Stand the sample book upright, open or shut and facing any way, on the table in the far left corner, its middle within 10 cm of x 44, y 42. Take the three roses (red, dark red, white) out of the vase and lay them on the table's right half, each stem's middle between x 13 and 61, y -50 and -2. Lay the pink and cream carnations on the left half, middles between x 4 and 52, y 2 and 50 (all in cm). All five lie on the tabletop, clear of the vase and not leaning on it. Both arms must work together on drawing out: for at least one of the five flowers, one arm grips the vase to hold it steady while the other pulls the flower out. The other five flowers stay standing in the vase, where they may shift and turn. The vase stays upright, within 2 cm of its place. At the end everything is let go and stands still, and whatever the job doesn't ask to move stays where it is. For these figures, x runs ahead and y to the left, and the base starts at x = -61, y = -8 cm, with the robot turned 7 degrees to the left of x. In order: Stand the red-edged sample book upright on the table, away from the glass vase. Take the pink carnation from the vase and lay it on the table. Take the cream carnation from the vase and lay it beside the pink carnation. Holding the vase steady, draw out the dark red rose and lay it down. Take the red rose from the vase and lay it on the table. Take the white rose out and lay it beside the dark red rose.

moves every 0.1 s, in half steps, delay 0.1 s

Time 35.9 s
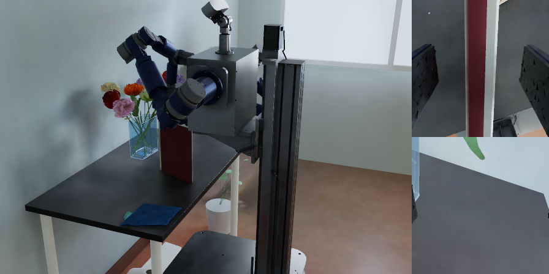C520 R456676790414537535525471592087e593659750 L455657703490599510569500572053e442554633 E500539

L500508500
L498508501
L498508501
L498508501
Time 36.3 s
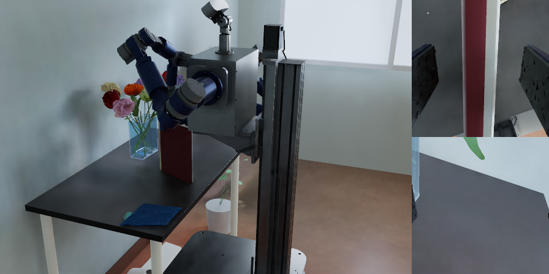C520 R456676790414537535525471592087e593659750 L455659703490599510569500572053e442555634 E500539

L501510502
L501506502500502500460
L500502500500502500460
L500500500500500500470
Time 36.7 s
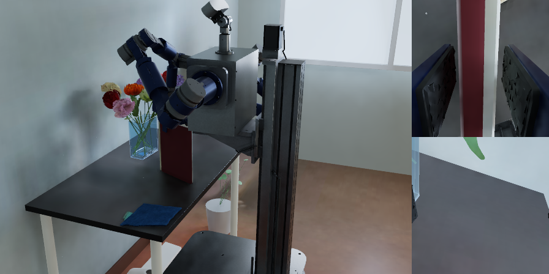C520 R456676790414537535525471592087e593659750 L455660703490599510570500571017e442556634 E500539

L498500501500500500483
L500500500500500500486
L500500500500500500486
L500500500500500500486
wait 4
L500492500
L500486500
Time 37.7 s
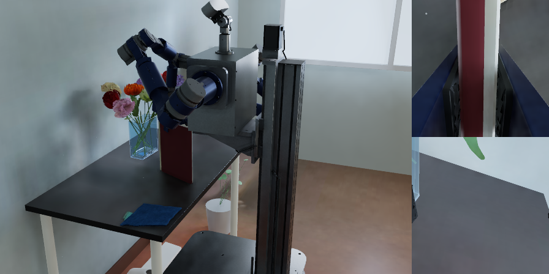C520 R456676790414537535525471592087e593659750 L455660703490599509570500571014e442555634 E500539

L500478500
L498472501
L498472501
L501476502
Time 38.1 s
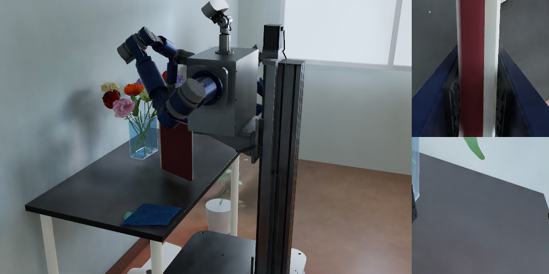C520 R456676791414537535525471592087e593659750 L456654702490599509570501571014e442554632 E500539

L493484494500502500490
L483488485500506500490
L481486484500506500490
L483486485501506502490
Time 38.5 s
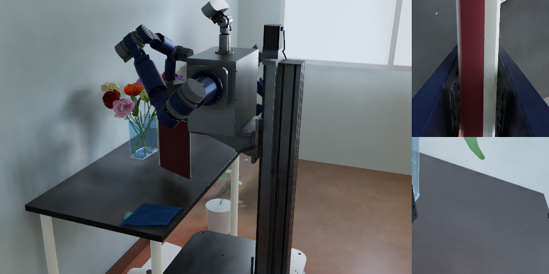C520 R456676791414537535525471592087e593659750 L453652700491599509573501569014e440552630 E500539

L483494483503508501490
L482498481502508499490
L480496482500506500490
L480498482500506500490
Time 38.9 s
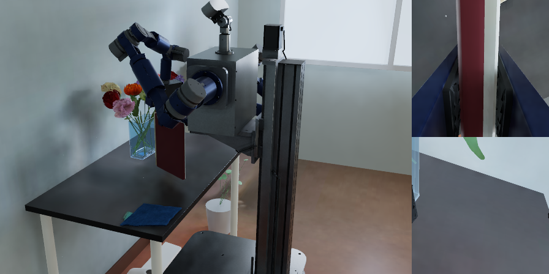C520 R456676791414537535525471592087e593659750 L449651695491599510577501564014e435550625 E500539

L480498482500508500490
L480498482500508500490
L480498482502506499490
L486498486502504499490
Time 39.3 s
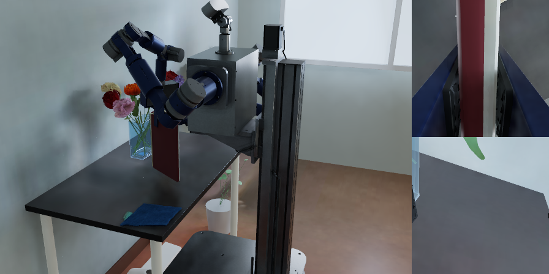C520 R456676791414537535525471592087e593659750 L445651691492599510580501560014e432550621 E500539

L486498486500506500490
L483500483500508500490e477508481
L480500482500506500490e474508478
L480500482500506500490
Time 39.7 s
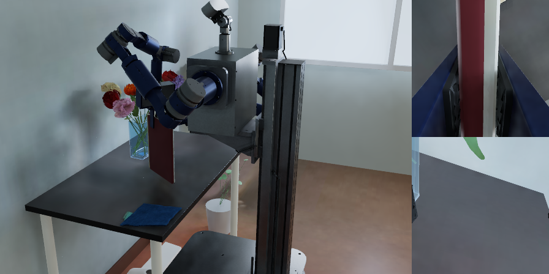C520 R456676791414537535525471592087e593659750 L441651687492599510583501555014e427550616 E500539

L480500482500508500490
L480500482500508500490
L480500482502506499490
L483500483502506499490
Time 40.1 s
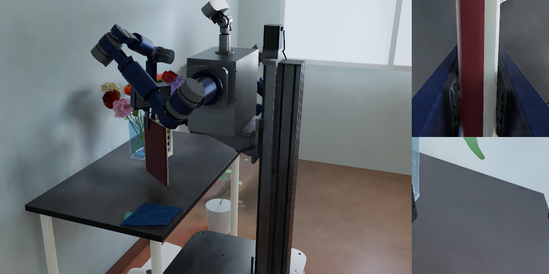C520 R456676791414537535525471592087e593659750 L437651684493599511586500551014e423551612 E500539

L483498483500506500490
L480498482500506500490
L480500482500506500490
L480500482
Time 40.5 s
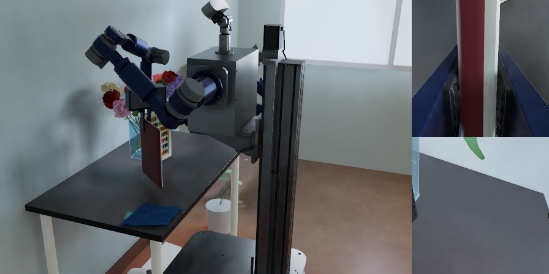C520 R456676791414537535525471592087e593659750 L433651680494599511589500547014e420551607 E500539

L480500482500504500490
L478500483500506500490
L478500483502506499490
L481500484502504499490
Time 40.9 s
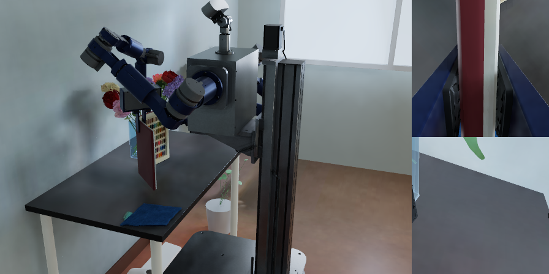C520 R456676791414537535525471592087e593659750 L429651676494599512590500543014e417552602 E500539

L481500484500504500490
L481500484
L480498482500504500490
L478498483
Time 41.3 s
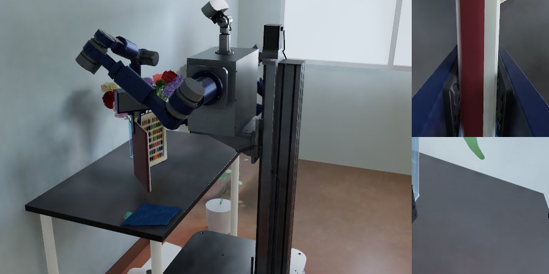C520 R456676791414537535525471592087e593659750 L425651672495599512592500540014e414553597 E500539

L478500483500504500490
L480500482
L480500482502504499490
L481500486
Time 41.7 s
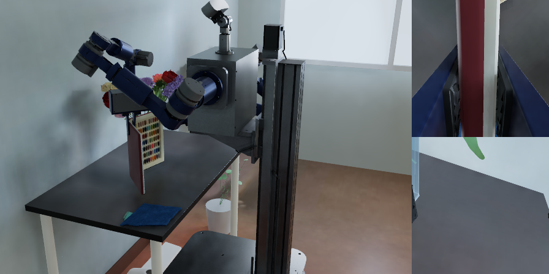C520 R456676791414537535525471592087e593659750 L420651667495599512593500537014e412554592 E500539

L481500486500502500490
L478500483
L476500484501502502490
L478498483501504502490
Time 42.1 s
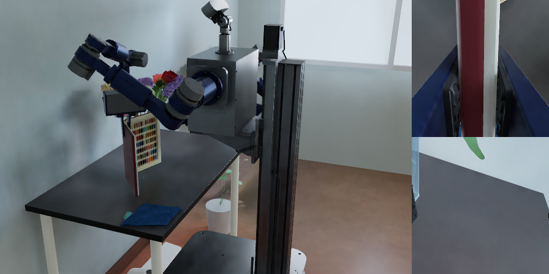C520 R456676791414537535525471592087e593659750 L416651664495599512594500535014e410555587 E500539

L478498483
L479500485500502500490
L479500485
L481500484500502500490
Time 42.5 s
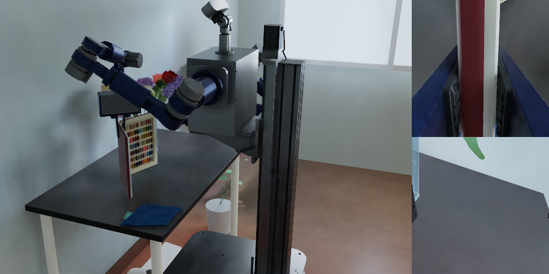C520 R456676791414537535525471592087e593659750 L411651661495599512594501533014e409556583 E500539

L479500485
L479500485
L479498485502502499490
L476498484
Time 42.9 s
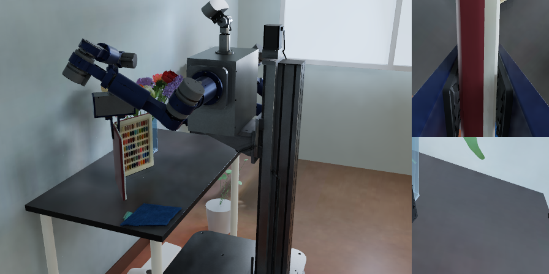C520 R456676791414537535525471592087e593659750 L407651657496599513595500532014e408558579 E500539

L476500484
L479500485
L479500485500502500490
L479500485
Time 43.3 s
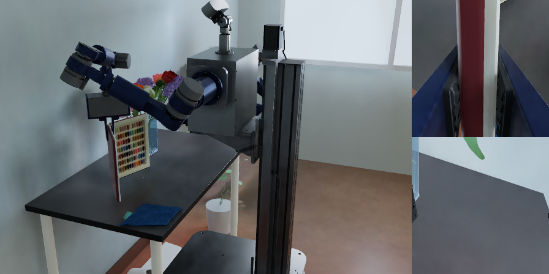C520 R456676791414537535525471592087e593659750 L402651653496599513595500531014e407559575 E500539

L480500487
L476498488
L475498486
L477500485
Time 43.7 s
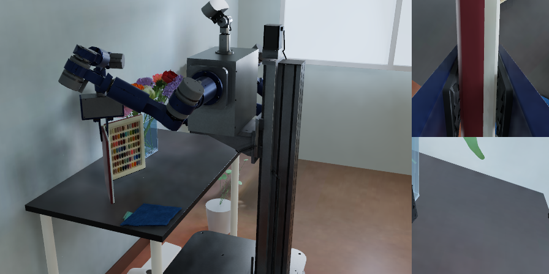C520 R456676791414537535525471592087e593659750 L397651650496599513595500530014e406561571 E500539

L477500485
L475500486
L475500486
L479498489
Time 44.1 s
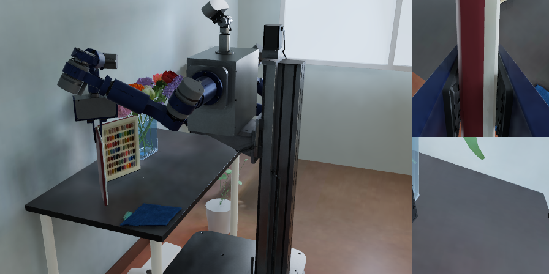C520 R456676791414537535525471592087e593659750 L392651647496599513595500530014e406562568 E500539

L477498492
L475500491500498500490
L475500491500496500490
L475500491
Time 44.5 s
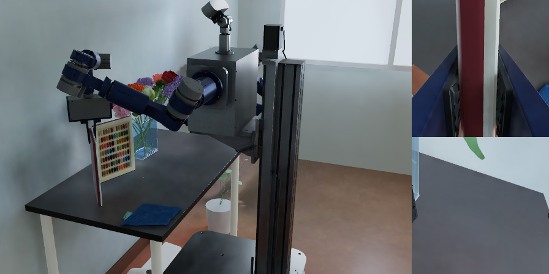C520 R456676791414537535525471592087e593659750 L386651645496599512595500532014e406563567 E500539

L475500491500496500490
L475500491
L473500491
L476500492500496500490
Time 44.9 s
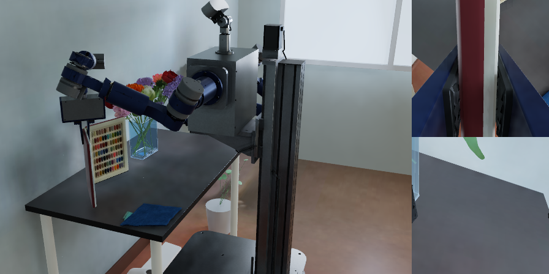C520 R456676791414537535525471592087e593659750 L381651643495599512594500534014e405564567 E500539

L477498496500494500490
L474498500500494500490
L473500502500494500490
L473500502500494500490
